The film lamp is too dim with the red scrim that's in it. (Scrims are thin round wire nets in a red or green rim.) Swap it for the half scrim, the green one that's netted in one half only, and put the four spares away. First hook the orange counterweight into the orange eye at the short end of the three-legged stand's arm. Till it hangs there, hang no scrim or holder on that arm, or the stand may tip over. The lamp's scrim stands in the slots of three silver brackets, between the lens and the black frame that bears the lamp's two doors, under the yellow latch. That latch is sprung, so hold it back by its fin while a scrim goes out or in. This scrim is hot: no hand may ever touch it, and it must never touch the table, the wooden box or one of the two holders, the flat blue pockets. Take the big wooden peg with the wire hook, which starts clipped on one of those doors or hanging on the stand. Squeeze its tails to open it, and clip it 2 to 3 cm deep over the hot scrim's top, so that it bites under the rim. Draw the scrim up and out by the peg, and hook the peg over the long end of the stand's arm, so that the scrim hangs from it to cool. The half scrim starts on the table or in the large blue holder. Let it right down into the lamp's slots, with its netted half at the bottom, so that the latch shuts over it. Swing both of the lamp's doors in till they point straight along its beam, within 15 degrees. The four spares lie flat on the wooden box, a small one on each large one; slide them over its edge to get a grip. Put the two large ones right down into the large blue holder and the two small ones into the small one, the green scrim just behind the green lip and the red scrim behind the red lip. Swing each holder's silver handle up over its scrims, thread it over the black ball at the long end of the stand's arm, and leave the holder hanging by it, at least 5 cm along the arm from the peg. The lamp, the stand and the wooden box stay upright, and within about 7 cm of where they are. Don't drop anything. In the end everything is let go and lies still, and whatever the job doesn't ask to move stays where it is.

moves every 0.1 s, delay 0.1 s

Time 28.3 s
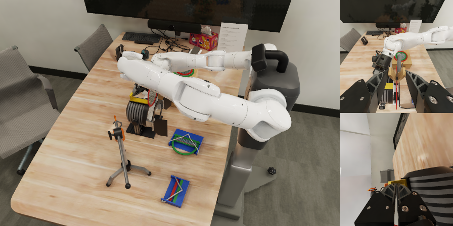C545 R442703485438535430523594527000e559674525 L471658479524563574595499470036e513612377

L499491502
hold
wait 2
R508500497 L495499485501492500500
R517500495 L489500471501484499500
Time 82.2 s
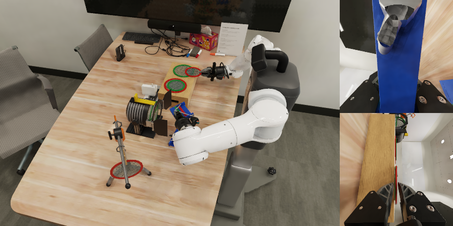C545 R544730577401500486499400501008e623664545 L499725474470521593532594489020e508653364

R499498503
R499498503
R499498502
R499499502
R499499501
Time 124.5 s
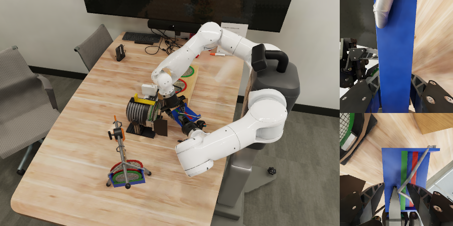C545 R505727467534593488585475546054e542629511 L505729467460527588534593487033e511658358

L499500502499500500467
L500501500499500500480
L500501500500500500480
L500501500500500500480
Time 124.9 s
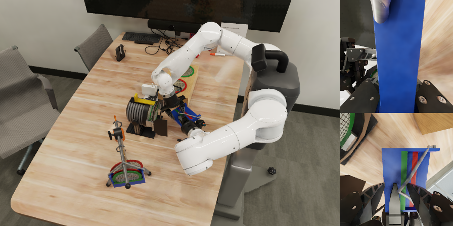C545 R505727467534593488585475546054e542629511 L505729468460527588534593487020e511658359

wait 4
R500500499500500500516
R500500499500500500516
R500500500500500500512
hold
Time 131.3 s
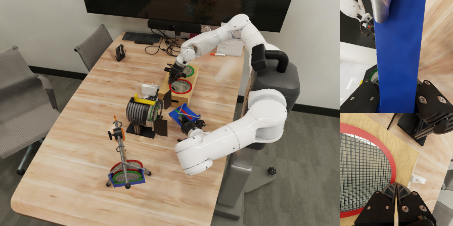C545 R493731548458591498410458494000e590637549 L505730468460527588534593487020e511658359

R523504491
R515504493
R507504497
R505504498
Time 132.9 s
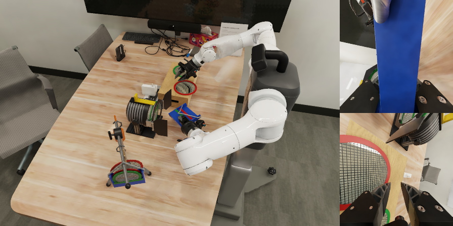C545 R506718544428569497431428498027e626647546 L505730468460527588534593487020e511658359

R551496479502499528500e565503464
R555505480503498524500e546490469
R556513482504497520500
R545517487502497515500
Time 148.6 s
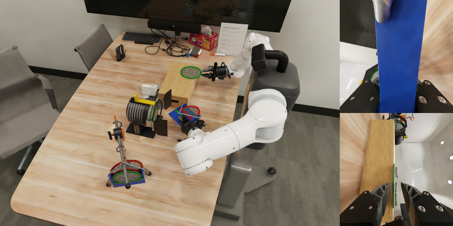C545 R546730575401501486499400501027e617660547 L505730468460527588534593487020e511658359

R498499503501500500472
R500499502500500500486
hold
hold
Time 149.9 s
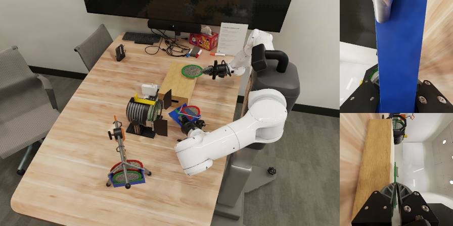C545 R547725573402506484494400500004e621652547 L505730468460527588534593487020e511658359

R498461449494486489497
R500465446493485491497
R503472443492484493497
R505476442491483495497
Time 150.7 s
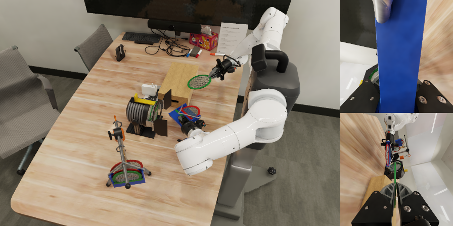C545 R552707529423520440468406511004e629624543 L505730468460527588534593487020e511658359

R507496446495488498497
R505496449497490496497
R503494456498492495497
R500492461499493495497
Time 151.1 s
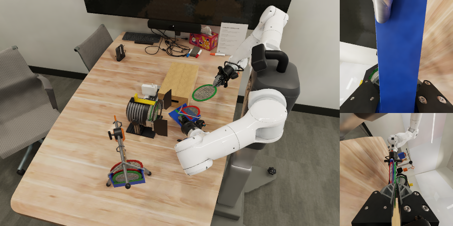C545 R555708507435521427460409510004e628623543 L505730468460527588534593487020e511658359

R499494478499496498497
R499495492
R499497499
R499497499
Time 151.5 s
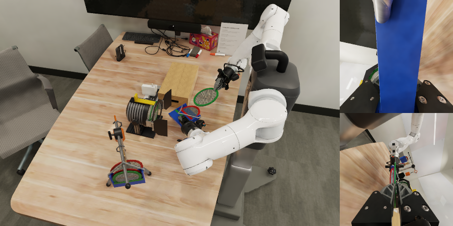C545 R555707500439523424456410508004e628621542 L505730468460527588534593487020e511658359

R499497499
R499497499
R499498499
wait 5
R490505493
R480510487499501500497
R477511483497501500497
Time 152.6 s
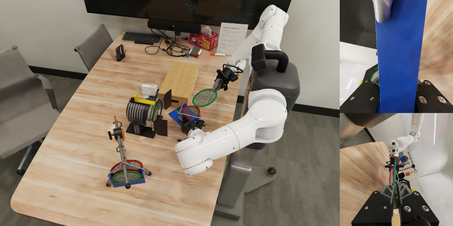C545 R552708498439522424457410509004e628623543 L505730468460527588534593487020e511658359

R478512484
R482513488499501501497
R487514491499501503497
R491514493
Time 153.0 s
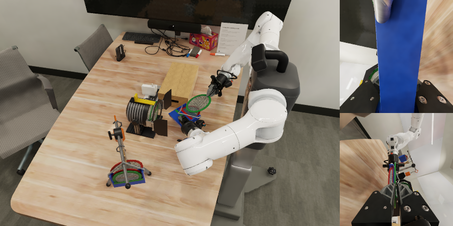C545 R544712491438519424458410512004e625633546 L505730468460527588534593487020e511658359

R493513493499501501497
R492512494499501501497
R493512494499501501497
R491511494499502502497
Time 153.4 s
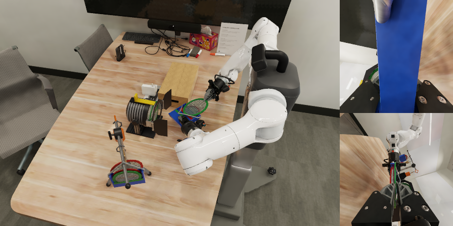C545 R540717488437516424461409514004e623641548 L505730468460527588534593487020e511658359

R490510493499501503497
R488509492499501502497
R485508492499501501497
R484506492
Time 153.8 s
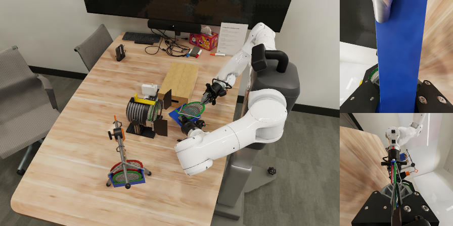C545 R535720485435512425465408516004e621648548 L505730468460527588534593486020e511658359

R484505492500501501497
R490503496
R497502499
R499501502
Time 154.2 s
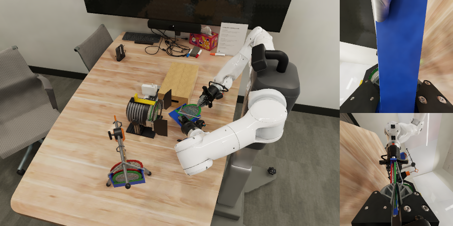C545 R530722482434511425466408517004e619653548 L505730468460527588534593486020e511658359

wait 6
R499499500500500500514
R499498500500500500508
R510497513
R522496525
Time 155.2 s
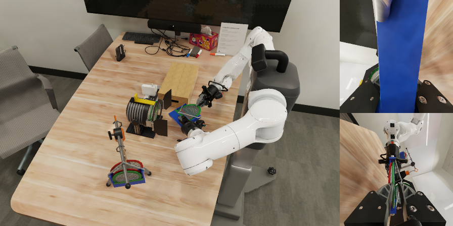C545 R530721483434510426466407517012e620652548 L505730468460527588534593486020e511658359

R516498533501502490511
R505498535501504482511
R488492524501505480506
R478491513501505478500
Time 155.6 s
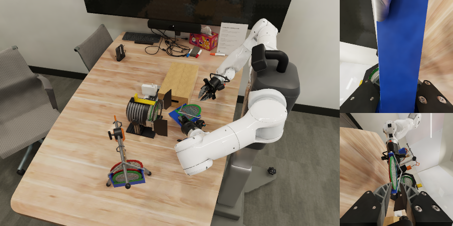C545 R534720497434523429451415518022e623641548 L505730468460527588534593486020e511658359

R471489497501504474500
R468491490502504472500
R480491488500501481500
R481491484501499479500
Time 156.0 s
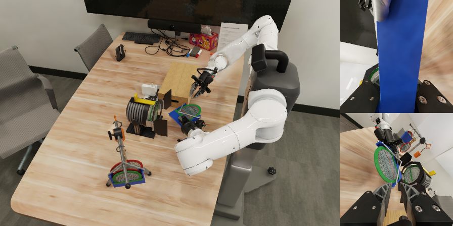C545 R523717498441547434425437521022e622640548 L505730468460527588534593486020e511658359

R476497482504500471500
R472491479504499471500
R475492481504498471500
R478494483505498471500
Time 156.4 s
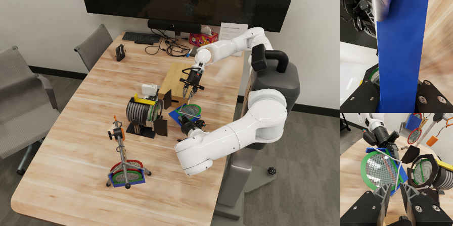C545 R515717491468571437405474518022e610656548 L505730468460527588534593486020e511658359

R479496485507498472500e425534481
R484499487507498474500e429514479
R487500488507498475500
R490502492508498477500
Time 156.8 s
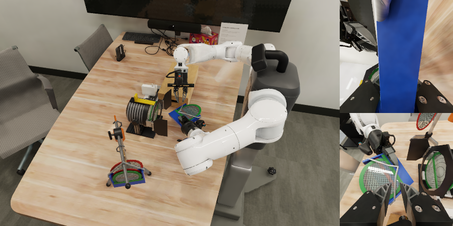C545 R508716484503583444402514515022e581667542 L505730468460527588534593486020e511658359

R491502493508498479500
R495502501506499488500e469464490
R497501504503500497500
R500502503
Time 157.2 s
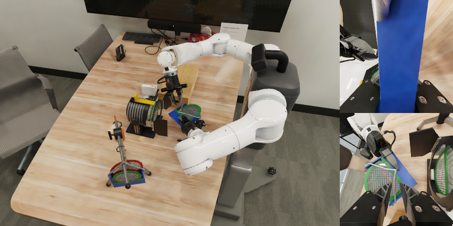C545 R505716482524584451407535514022e563656536 L505730468460527588534593486020e511658359

hold
hold
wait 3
R504509496
R507517491500501499500
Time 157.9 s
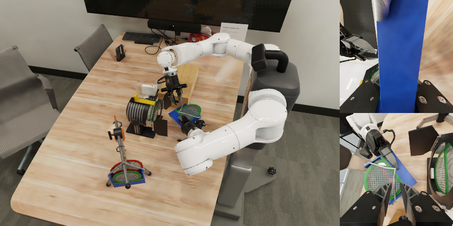C545 R505717482524584451407535515022e563656536 L505730468460527588534593486020e511658359

R509521489
R507520489e500499500
R506515491e499494501
R504509495
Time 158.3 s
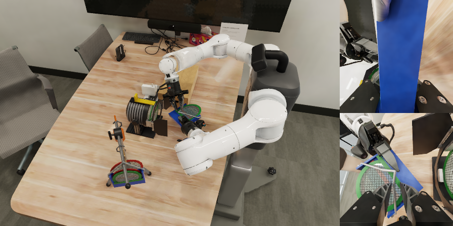C545 R507725478524583451408536516022e564657536 L505730468460527588534593486020e511658359

R501504498501500501493
R501501498500500500493
R502501499500500500488
R501501500500500500490
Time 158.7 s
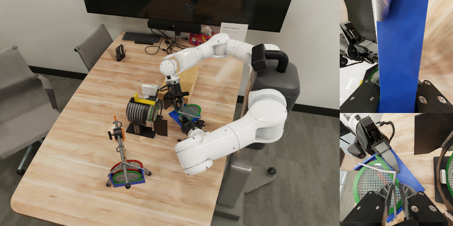C545 R508726477524584451408535515013e563657536 L505730468460527588534593486020e511658359

R501501500500500500492
R500501501500501500494
R500501501500501500495
R500501501500500500495
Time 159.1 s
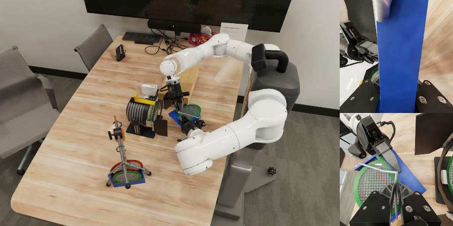C545 R508726477524584451408536515006e564657537 L504730468460527588534593486020e511658359

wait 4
R500496503500499502494
R501491505499498504494
R502487506498496506494
R502486507498495507494 L499502498
R505485509499494510494e516484512 L499503498
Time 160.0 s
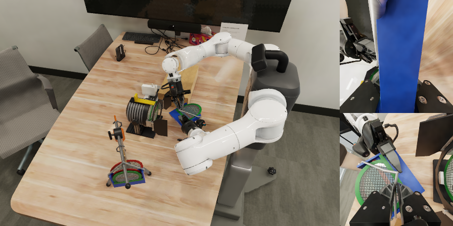C545 R509723478521584450405530510006e567655539 L505729469461527588534593487020e511658359

R507484511499492512494e521482514 L498503498
R512484513501489515494 L498503497
R515486514503487517494 L498504497
R518490513503485517494 L498503497
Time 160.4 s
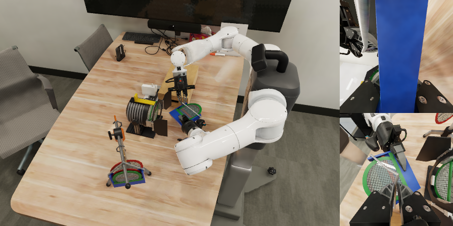C545 R513717482511587452401511497006e577650544 L505729469461527588534593487020e511658359

R518493512503484517494 L498503497
R519496510504483517494 L498502498
R518498509504483516494 L498502498
R518501507504482515494 L498502498
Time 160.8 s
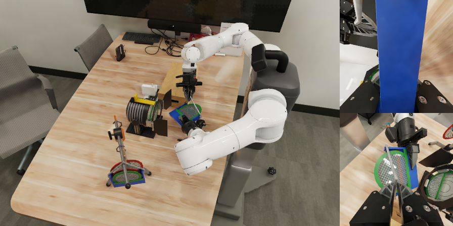C545 R520715488499591458405486473006e591648549 L505729469461527588534593487020e511658359

R517503506505482515494 L498502498
R518506504505482514494 L498502498
R519508503504481513494 L498502498
R520513501503480513494 L499502498
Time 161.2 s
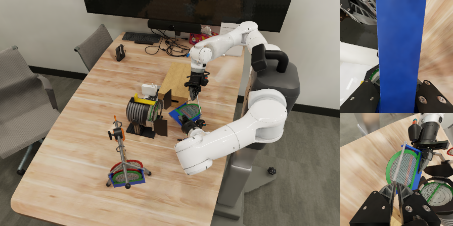C545 R526716491488592463421469448006e603646550 L505729469461527588534593487020e511658359

R520516500502481513494 L499502498
R520519498501483511494 L499501499
R518522496500485510494
R513514496500492505494 L498500500
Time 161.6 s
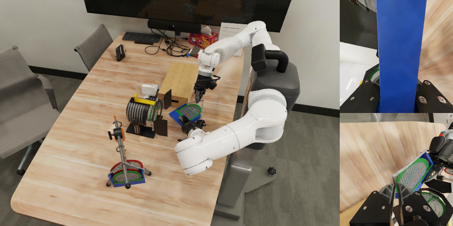C545 R531723491479590461445456428006e614646550 L505730468461528588535593486020e511658359

R509505497 L498499500
R505502498 L497499500
R505502498 L497499500
R505502498 L497499500
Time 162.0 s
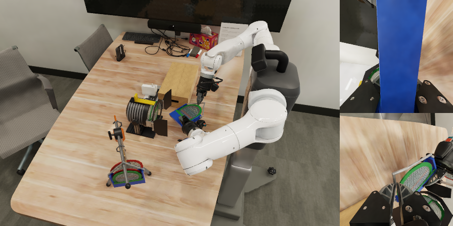C545 R533725491478589461449455427006e616646549 L506730468461528588535593486020e511658359

R504502498 L497499500
R504502498 L496498500
R504501498 L496498500
R504501498500499498514 L496498500
R504502498500499498510 L496498500
R503501498500500499506 L497498500
L502498502
L502498502
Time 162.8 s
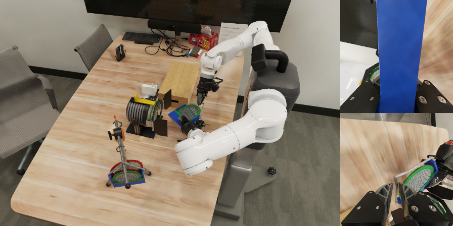C545 R534725491479590461449456426016e616646549 L504730468460528587534593486020e511658359

L502499502
R503486505 L502499501
R506472512
R499467516500503501484
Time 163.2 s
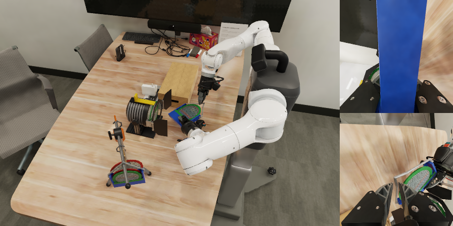C545 R536722492481590460448456426016e618645549 L505730468460527588534593486020e511658359

R494469516499506500484
R479475517501508499500 L504497487503498491490
R465479520503510499500 L508494473507496483490
R453482519504509499500 L509494459508492480490
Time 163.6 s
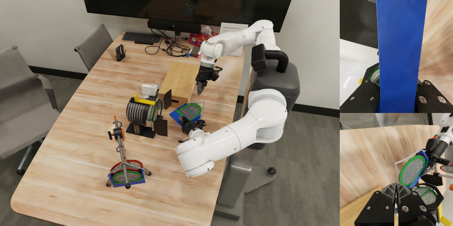C545 R531711499479590463441458431000e618644549 L506728465462527588542590491020e513657354

R445485521505509499500 L509493451508490480490
R443488520506509499500 L509494446507489482490
R444491520506510499500 L508496444506488484490
R449494517506509498500e452509493 L507498442506487486490
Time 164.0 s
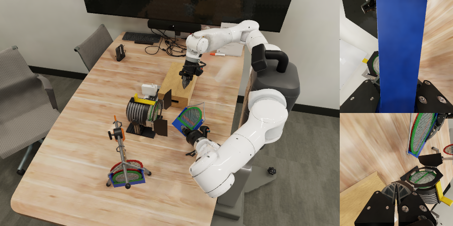C545 R510706507477594473431465437000e599645550 L509725445457528586565575508020e525652336

R453497516506509498500e455509491 L505498441506485488490
R460502512504509497500 L502500439505484491490
R465503513504509497500 L501500440505484493490
R480501508503506498500 L498501439505483494490
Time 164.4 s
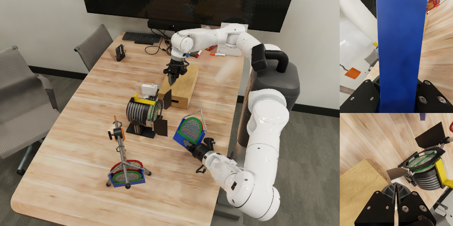C545 R492706513479596483422473444000e582647547 L511724421445529579572564527020e551648318

R494499503 L496500438505481496490
R499499501 L493501437504481498490e555488500
Re501491501 L494502439504482499490e537487503
Re501490501 L492503440504482500490
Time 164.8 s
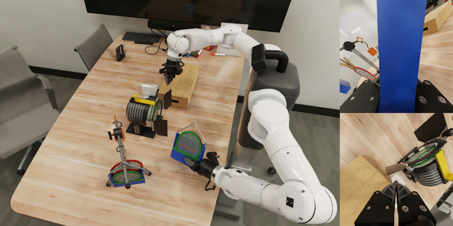C545 R489706514479597486420475446000e578647545 L509724397428526565565558549020e582647313

R499498502 L492504440505482500490
L489504441505482501490
L487504441506481502490
L484503443507481504490
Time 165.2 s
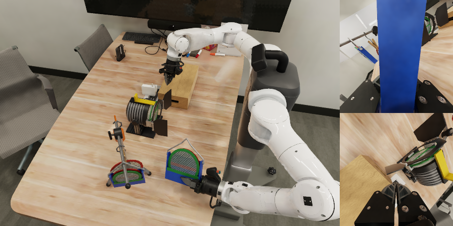C545 R489706514479597486420475446000e578645545 L504724372413520545548554569020e591645314

Re502490501 L482503445508482505490
Re502490501 L478502447510482505490
L475502448511482506490
L469500454512485506490
